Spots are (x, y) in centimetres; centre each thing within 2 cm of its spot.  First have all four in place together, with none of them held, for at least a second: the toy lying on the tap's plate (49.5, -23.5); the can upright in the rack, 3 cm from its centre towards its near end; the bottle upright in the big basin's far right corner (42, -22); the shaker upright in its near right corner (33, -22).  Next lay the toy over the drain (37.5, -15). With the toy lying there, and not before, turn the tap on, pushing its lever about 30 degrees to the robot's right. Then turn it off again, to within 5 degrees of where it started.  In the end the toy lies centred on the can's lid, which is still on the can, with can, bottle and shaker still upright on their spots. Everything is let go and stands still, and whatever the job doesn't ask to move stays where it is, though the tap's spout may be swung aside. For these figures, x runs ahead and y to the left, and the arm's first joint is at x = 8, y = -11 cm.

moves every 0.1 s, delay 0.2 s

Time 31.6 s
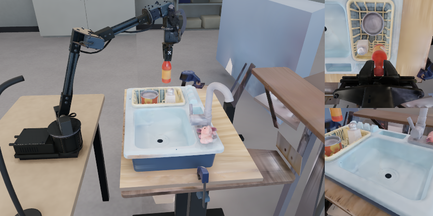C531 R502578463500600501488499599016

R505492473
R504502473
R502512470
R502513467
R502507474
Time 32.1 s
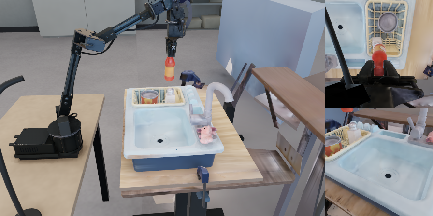C531 R505574451499600500487500599016

R502509476
R502515473
R501519470
R501512476
R502510477
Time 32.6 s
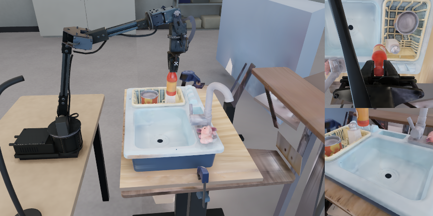C531 R507582438499600500487500599016

R503514474
R502518469
R501512476
R501510476
R502513472
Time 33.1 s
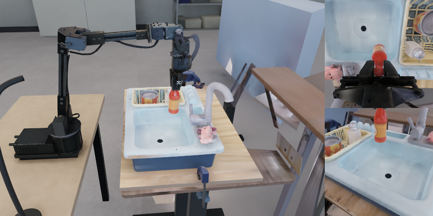C531 R508590424499600500488500599016

R502516467
R501511475
R501511475
R502513472
R501513472
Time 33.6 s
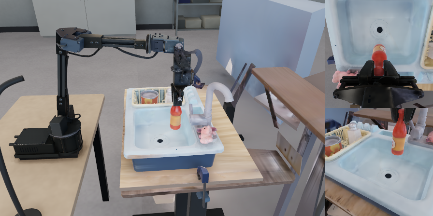C531 R509595412500600500489500599016

R501511475
R501513483
R501514489
R500513492
R500511494
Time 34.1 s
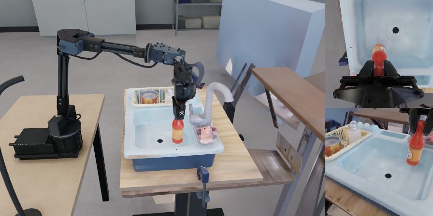C531 R510601400502600499489501599016

R500509495
R500509497
R500509499
R500509500
R501509500
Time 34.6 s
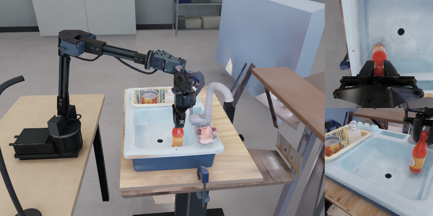C531 R510604398502600499489501599015

R501507500
R500504500501500499520
R500503500501500499520
R500502500501500500515
hold
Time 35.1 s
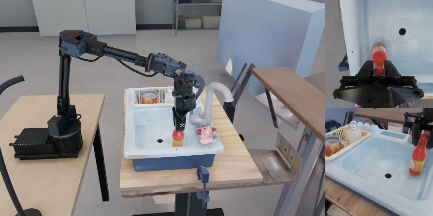C531 R510607398502600499489501599032

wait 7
R500492500
R500483500
R499469503
R499455505500498499500
R499458520500497498513
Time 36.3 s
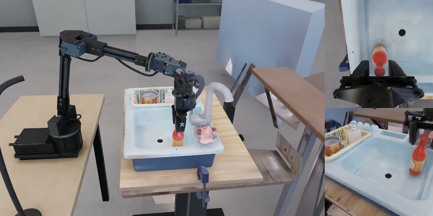C531 R509604398500600500489500599033

R498465536500496498513
R497480543500495499507
R497491545500495499500
R496496542500496500500
R497496527500497500500
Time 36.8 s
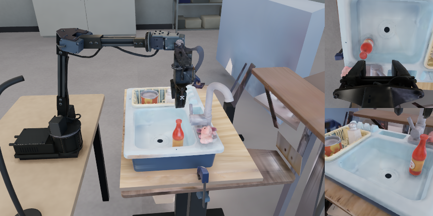C531 R509591409501600500484500599045

R496498528500497500500
R495499534500498500500
R495499539500496500500
R496498529500496500500
R495499528500497499500
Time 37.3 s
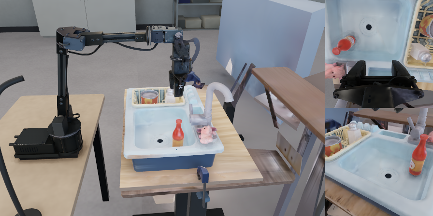C531 R508591426500600500479500598045

R496500534500498499500
R496501536500497500500
R496500529500496500500
R497502523
R499503521500499500500
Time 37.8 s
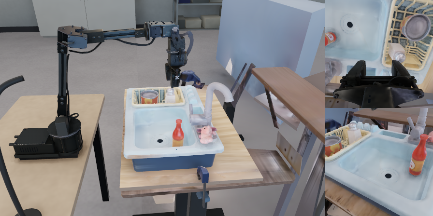C531 R506591439501600501475500597045

R499504519
R498503519500498499500
R499502515
R499501512
R499503508
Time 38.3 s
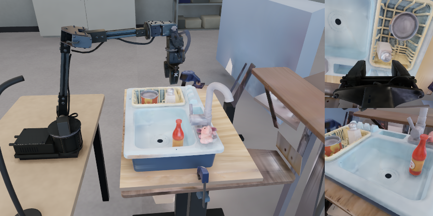C531 R505592447501600501473499596045

R499505506500499500500
R499506505
R499507505
R498506505
R498503504
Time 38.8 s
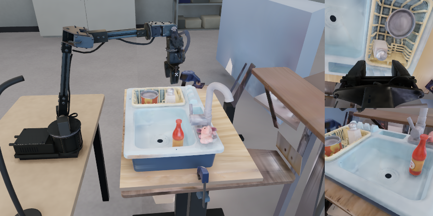C531 R506594450502600502472499596045

R498501503
R499501503
R499500503
R499500503
R499500502
hold
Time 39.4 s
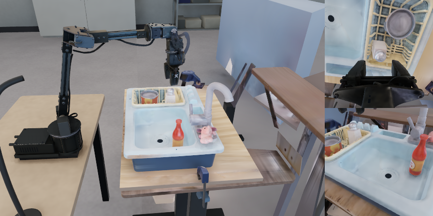C531 R506595450502600501472499596045

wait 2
R500503500500497500500
R500506500500495500500
R500515500500494500500
R500522500500493500500
R499522500500496501500
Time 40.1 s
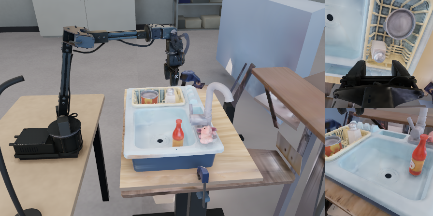C531 R506597451502600502470499595045

R499519500
R499512500
R499509499
R500505500500498500460
R500502500500499500460
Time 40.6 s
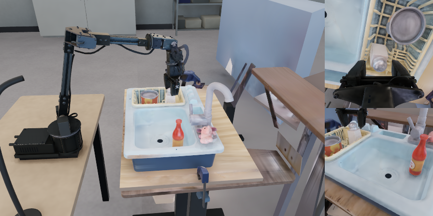C531 R506606451502600501466499594045

R500501500500499500469
R500501500500499500477
R500501500500499500477
R500501500500499500477
R500493500
R500487500
R500475500
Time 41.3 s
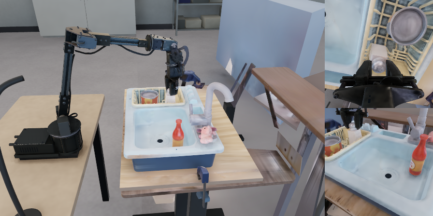C531 R506606451502600501465499594024

R500466500
R501469500
R500476500
R499487500
R500493500
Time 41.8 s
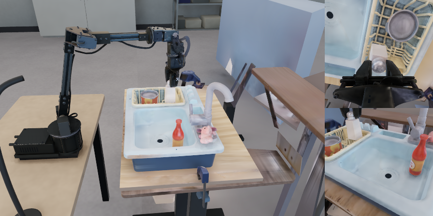C531 R506598451500600500465499594024

R499495500
R499494500
R499495500
R498495500
R499496499
R500497499
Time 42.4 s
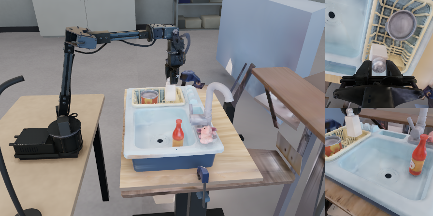C531 R506596451500600501465499594024

hold
hold
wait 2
R498494495
R496489491
R492490479
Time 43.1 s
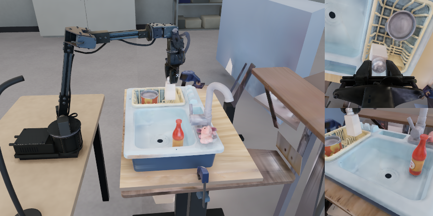C531 R506595451500600501464499593024

R489493469
R489496466
R489502465
R489506464
R490507463
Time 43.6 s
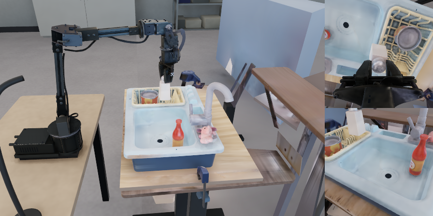C531 R500590440500600500462500593024

R494504475
R494507475
R493511470
R491513464
R494508474
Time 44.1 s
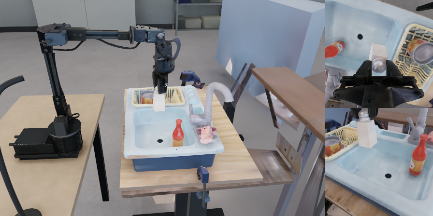C531 R495594425500600500461500592024

R494510475
R494514470
R491517465
R494511475500503500490
R494512477
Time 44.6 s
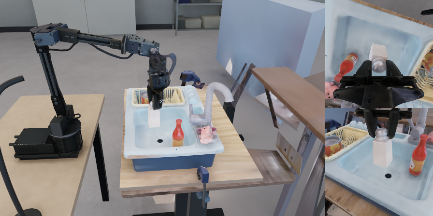C531 R493599413500600500461500592024

R494516474
R493516473
R494513477
R496515484
R497515489
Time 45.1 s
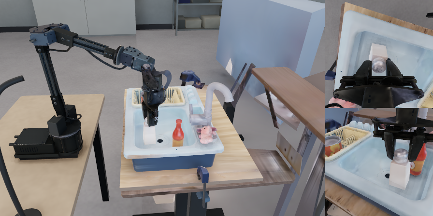C531 R490605401501600499462501592024

R497514492
R498512493
R498511494
R499511496
R499512498
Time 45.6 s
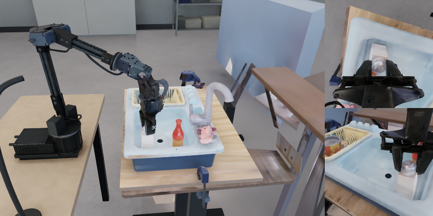C531 R489609396503600499462502593024

R499512498
R499512498
R500509498500501501519
R500506499500501501519
R499505499500501501515
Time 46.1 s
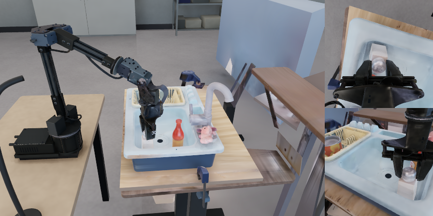C531 R489612396503600499463502593025

R499504498
R500504499
R499505499
R499503499
hold
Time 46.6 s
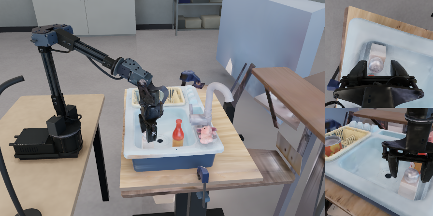C531 R489612396502600499463502593041

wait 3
R500492500
R501483500
R505476500501495497500
R510472499502489493500
R515474498503486492500
R521476500505485490500
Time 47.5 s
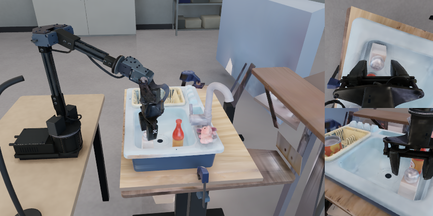C531 R489609395501600499458501591041

R524480501506485490500
R525483500506485491500
R526488499507484493500
R526491499508484494500
R527492499508484493500
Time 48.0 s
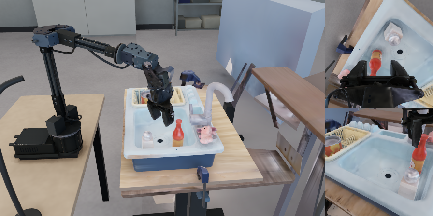C531 R500597394518598506434507574041

R527493498509484493500
R527495497509484494500
R528497497509484495500
R527499497510484495500
R525500498509486496500
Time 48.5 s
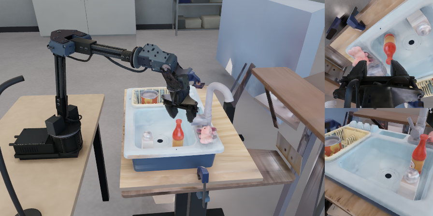C531 R514594392523594523415509552041

R517500499507491498500
R514501501506491498500
R513501502506491497500
R512501502506492498500
R510501503506493498500
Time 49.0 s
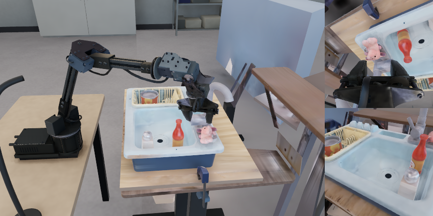C531 R523594390522591536406509534041

R508500503505495498500
R504502504504496499500
R503503505503497499500
R503503506503497499500
R503503506503497499500
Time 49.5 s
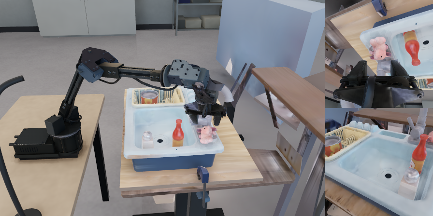C531 R527596390520589542404509527041

R502501506503497499500
R501498505503498499500
R502497505503498498500
R502497505502498498500
R501497505
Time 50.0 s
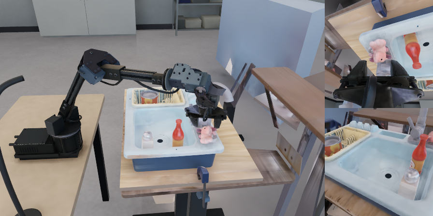C531 R528597390519588543403508525041

R501497505
R501497504
R501498502
hold
hold
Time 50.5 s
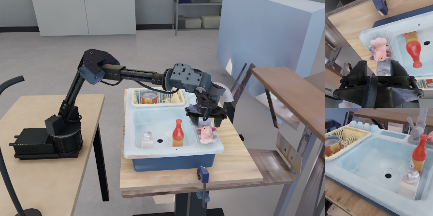C531 R528597390519588544403509524041

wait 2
R500506502
R501511504
R503517507
R504521510
R503518510
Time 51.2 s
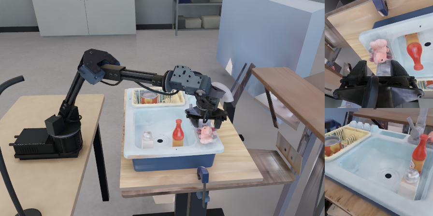C531 R528600391520587545403509524041

R502513508
R502509505
R501507504
R501505503500500500460
R501503503500500500460
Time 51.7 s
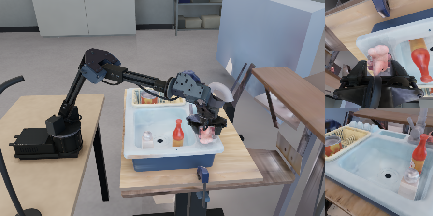C531 R529606393520587545403510524041

R501501502500500500473
R501502502500500500481
R501502502500500500482
R501501502500500500482
R500494501
R500488501
R498479495
R496470490
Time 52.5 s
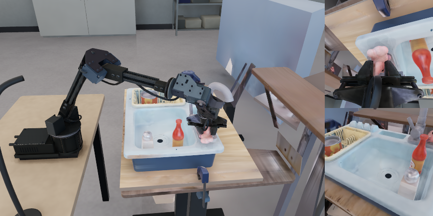C531 R529606394520587545403510524019

R495475487
R495483487
R496491489
R498496493
R498499497
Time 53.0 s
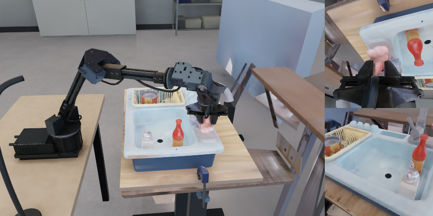C531 R528596392519587545403510521019

R498499498
R498500498
R498499498
R499500498
hold
hold
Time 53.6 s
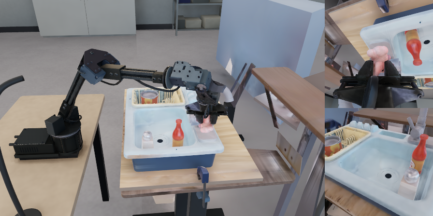C531 R528596391519587545403510522019

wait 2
R496494500500503500490
R493488500500506500490
R485482507500510499490
R477478514499514499490
R481480513499511498490
R480484517498510497490
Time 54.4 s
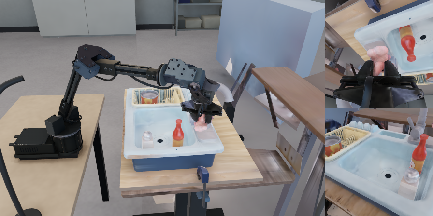C531 R522593393522587544407505537019

R475491520499513498490
R476491520499511499490
R478497522498511498490
R477508524498513498490
R478510521498510500490
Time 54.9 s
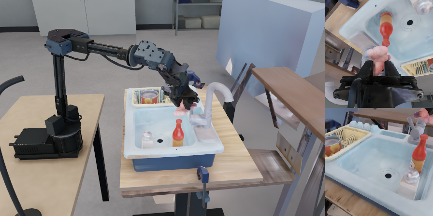C531 R512589400534586538419507558018

R481514518497510500490
R483522517497512499490
R484521515497510500490
R486524513497510500490
R489529510496512499490
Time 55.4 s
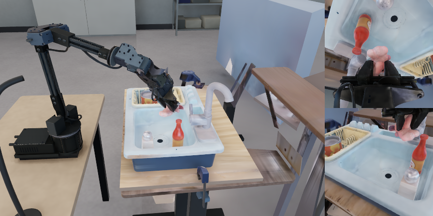C531 R504597409542585532433505574018

R489528509496509501490
R492528506496508501490
R494529503495508500490
R494527502495506501490
R495518502495503501490
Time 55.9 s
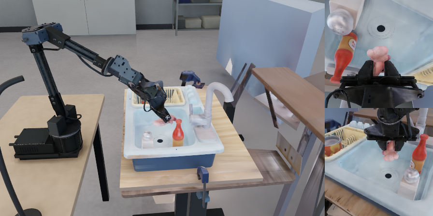C531 R501610414549584522454504589018

R496515500495501501490
R497517499495500501490
R497516499496500501490
R497513500496500501490
R499509500496500500490
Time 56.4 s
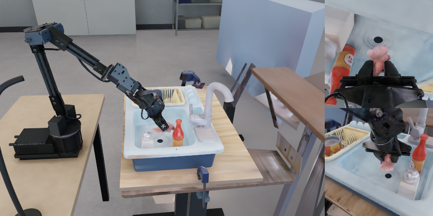C531 R500617414552584515464505593018

R499508501497498500490
R498510501497497501490
R498510500497497501490
R498510501497496500490
R499507501498497500490
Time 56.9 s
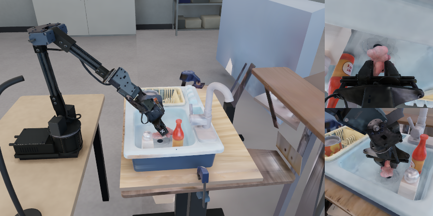C531 R500621414551585512467506594018

R499503501499499500518
R499501502499499500518
R499502501499499500514
R499502501
R499502501
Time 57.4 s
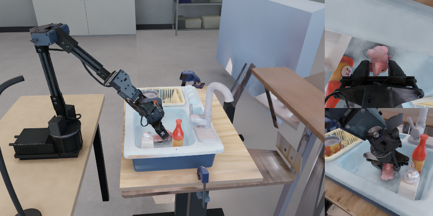C531 R500623413551585512465508593033

hold
hold
hold
hold
hold
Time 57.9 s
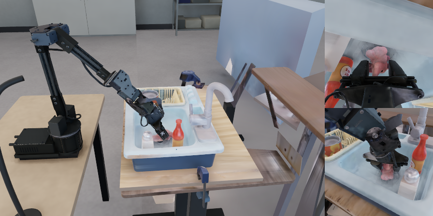C531 R500623414551585512464508593034

hold
R497491499
R494483499
R490471497496501499500
R488458494491501497500
R501455498486504495506
R513459502482506494506
R524462505480504493500
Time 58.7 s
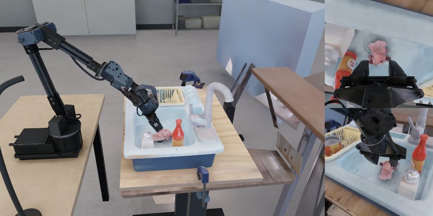C531 R495614413550586506471511595036

R527466504480504495500
R530470501479505496500
R531475500479506497500
R529484497482506498500
R526492494485505498500
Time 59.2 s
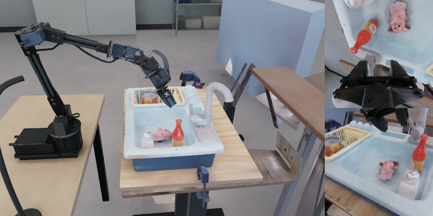C531 R507596414557578473486541590040

R516497494490503499500
R510502493494501499500
R508505491496501499500
R508506490497501499500
R507504491497500499500
